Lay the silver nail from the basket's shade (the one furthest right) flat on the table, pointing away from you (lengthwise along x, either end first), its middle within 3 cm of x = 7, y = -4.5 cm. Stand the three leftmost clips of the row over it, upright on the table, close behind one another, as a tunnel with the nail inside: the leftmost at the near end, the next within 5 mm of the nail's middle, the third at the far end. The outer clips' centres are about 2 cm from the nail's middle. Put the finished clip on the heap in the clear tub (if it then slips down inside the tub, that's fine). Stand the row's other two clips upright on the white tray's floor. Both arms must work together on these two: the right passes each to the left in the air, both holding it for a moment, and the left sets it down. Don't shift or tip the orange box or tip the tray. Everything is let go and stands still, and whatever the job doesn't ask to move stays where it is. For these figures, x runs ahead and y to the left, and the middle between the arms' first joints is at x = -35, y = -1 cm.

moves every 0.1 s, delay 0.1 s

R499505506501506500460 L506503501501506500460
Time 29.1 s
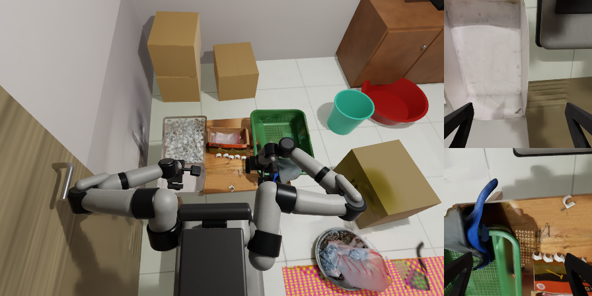C560 R544766372504600500400504502090e603701314 L450777367500600498502498400089e396689315

R498510511503512499460 L512506501501511500460
R494518518505521498460 L522511499500520500469
R492523523506526498463e495520506 L526512502502526501490
R489527524506530499478e492525508 L529513503503531501500e513498519
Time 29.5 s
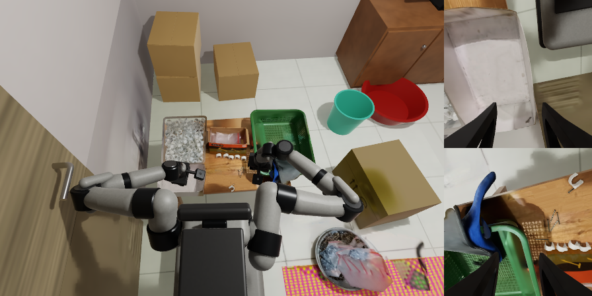C560 R544772378508600504403506525032e602706315 L457780367500600500482500402043e397690318

R491524528508532498493 L530513503502533501500e515497520
R493521532509533497500 L528510507504533501500
R489528523506532499500 L528509508505532500500
R488529522506532500500e477535516 L525513500502532501500
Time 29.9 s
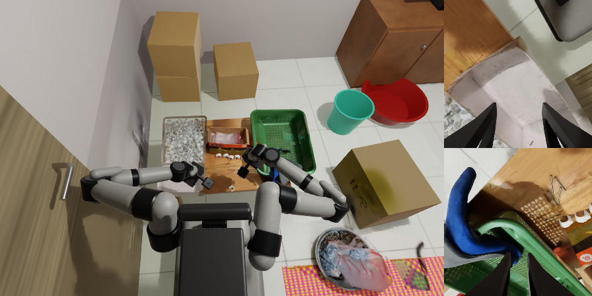C560 R541781390515598512425503566017e597720318 L469785369501600505440505420044e402691325

R488527525507532499500e473527521 L523513501502532502500
R491522530509532497500 L523512503503533502500
R490519533510533498500 L523512501503533501500
R486526527507532499500e459520531 L523512501503533501500
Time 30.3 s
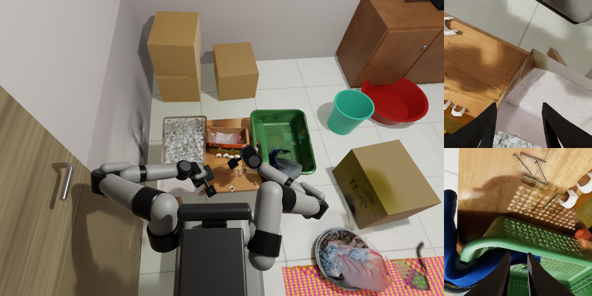C560 R539793400524596514465495593017e585734325 L480789370503600508410506456044e407694332

R487529528507531499500e456511536 L524511502503533501500
R494528528507523498500 L525512503503533501500
R498530525506516499500 L526512502503533500500
R502530512502508500500 L527511503503532500500
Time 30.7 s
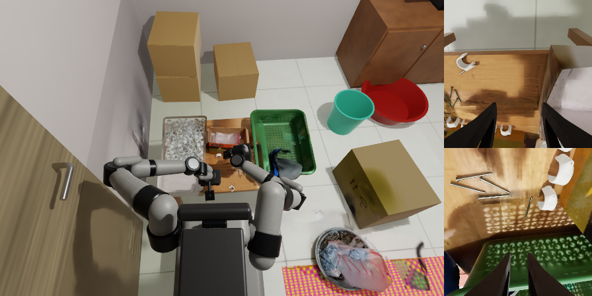C560 R536807412532594512505486599017e569742335 L491795371506599511400506507044e416698341

R505527503e492501505 L528511503503532500500
R504518501e499494506 L529511503503533500500
R506511503 L531511503503533500500
R504506504 L533513503503533500500
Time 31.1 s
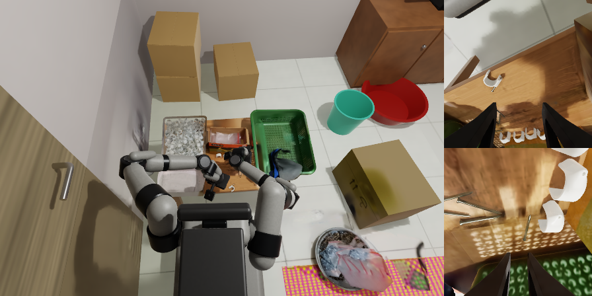C560 R538815412532594511507486599017e565744336 L500799372510599511411504546044e425701347

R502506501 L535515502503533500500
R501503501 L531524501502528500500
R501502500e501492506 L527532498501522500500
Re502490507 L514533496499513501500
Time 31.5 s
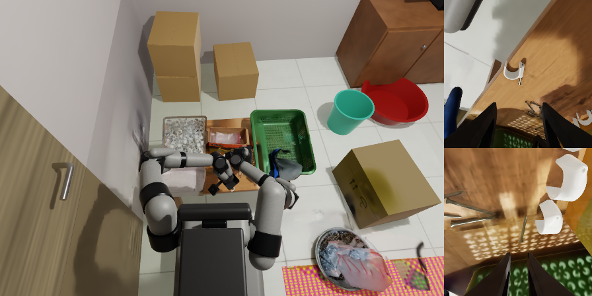C560 R538817412532594511507486599017e565744336 L513806376515598513438500579044e439706353

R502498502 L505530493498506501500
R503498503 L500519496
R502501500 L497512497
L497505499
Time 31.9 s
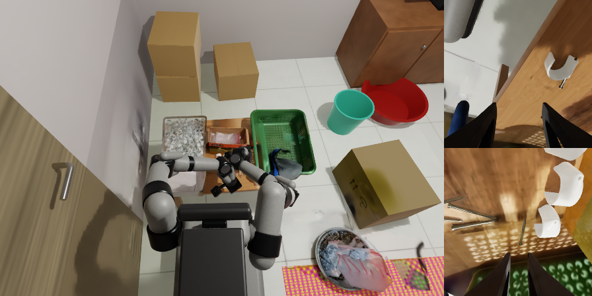C560 R538817413532594512507485599017e565742338 L516815375516598510445500583044e445713354

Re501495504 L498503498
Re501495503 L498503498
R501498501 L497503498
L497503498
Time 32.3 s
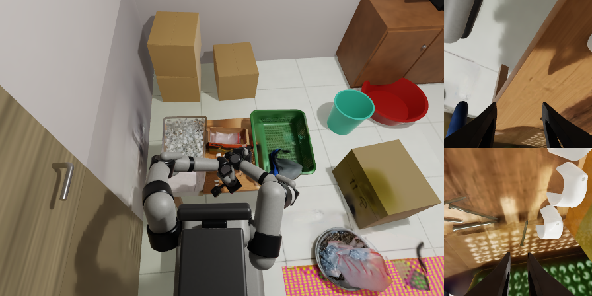C560 R538817413531594511507486599017e565741338 L516815375516598510445500583044e446713354

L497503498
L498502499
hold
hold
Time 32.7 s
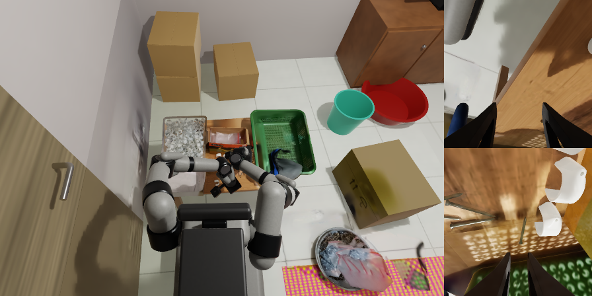C560 R538817413532594511507486599017e565741338 L516816375516598510445500584044e446713353

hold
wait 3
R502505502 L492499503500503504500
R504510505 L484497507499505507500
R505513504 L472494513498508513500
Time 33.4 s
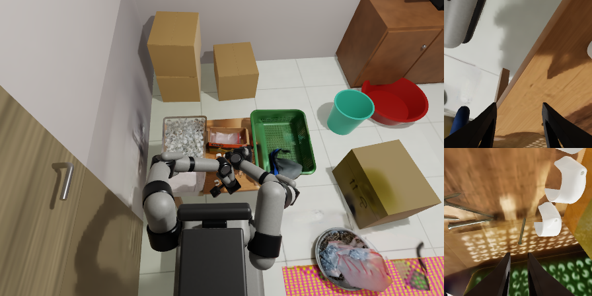C560 R539818413532594512507485599017e565741339 L514817374513599508447500585044e447713354

R501512502 L464489521499510517500
R499510500 L464489521499511518500
R500508500 L468489519499510517500
R501505501 L477497514500508512500
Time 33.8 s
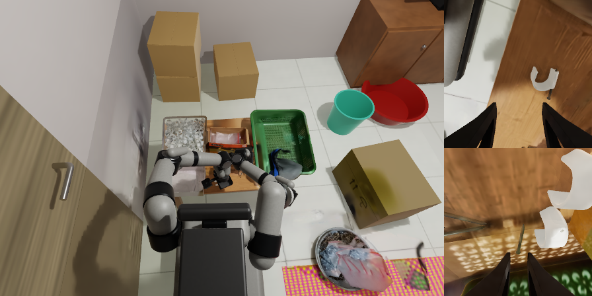C560 R541822414533594512507485599017e563742338 L499815379491600503460493591044e452708355

R500504501 L485504510500506508500
R499503501 L493506504500502504500
R499502500 L499504502
L502503499
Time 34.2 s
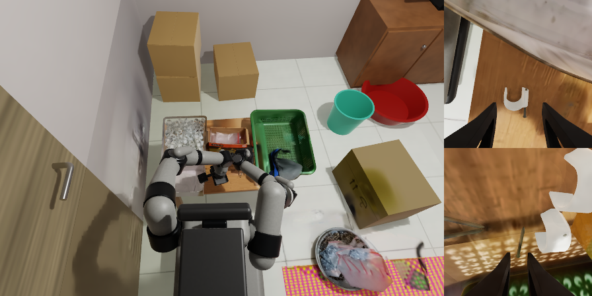C560 R541823414533594512507485599017e563743338 L493815383481598504467489594044e457707355

hold
hold
hold
hold
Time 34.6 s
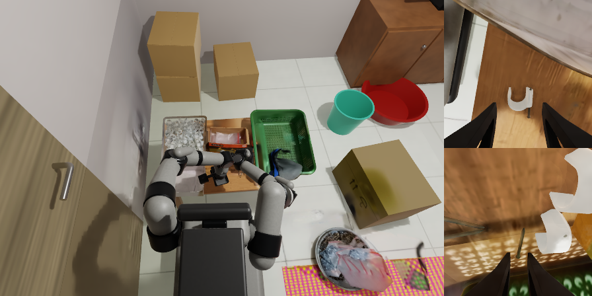C560 R541823414532594512507485599017e563743338 L494816383481598504467490594044e457708355

hold
R498501500500500500495 L499505502501503497500
R497502501500500500495 L499510503502505494500
R498503501500500500495 L498513499500503495500
R500503500500500500495 L496514498
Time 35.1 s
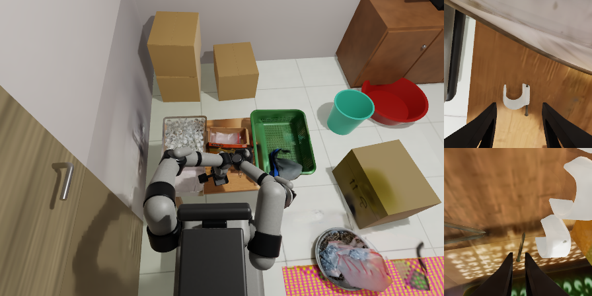C560 R540823415532594511507486599011e562743338 L495818384486599508471488595044e456708355

R501503499500500500495 L499512497
R501502499500500500495 L499508498
R501502498 L503503497
R501503498 L502501498
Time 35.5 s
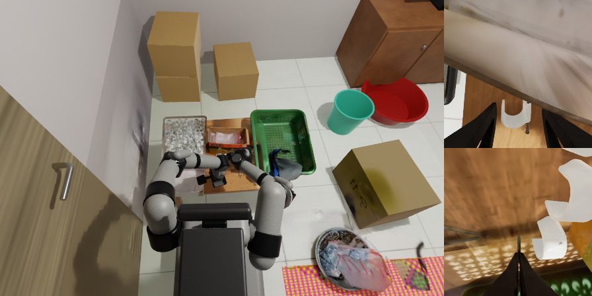C560 R540824415532594512507485599001e562743338 L493822384486599507470489595044e456711355

R501502498 L501501498
R501502498 L501501498
R501502498499500500508
R500502498
R500502498
R500502498
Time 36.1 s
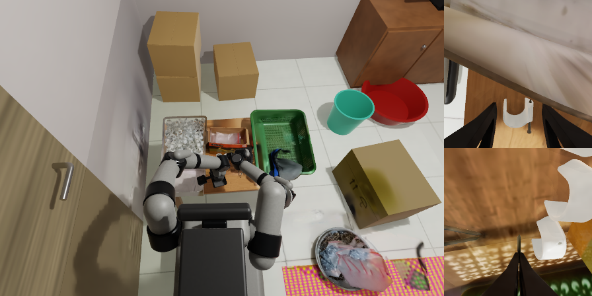C560 R540824415532594512507485599001e562743338 L493822384487599507470489595044e456711355

R500502498
R500502498
R501502498
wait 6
L500500500500500500495
L500500500500500500495
L500500500500500500495
L500499500500500500495
L499490500500500500495
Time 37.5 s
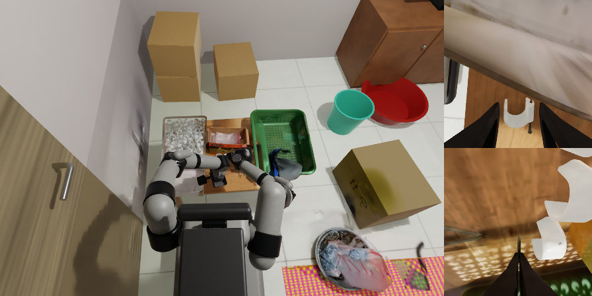C560 R540824415532594512507485599001e562743338 L493822384487599507470490595035e455710355

L498480500500501500495
L498463502501500500495e491466503
L491450506502499501495
R496492498 L485445516504492499495
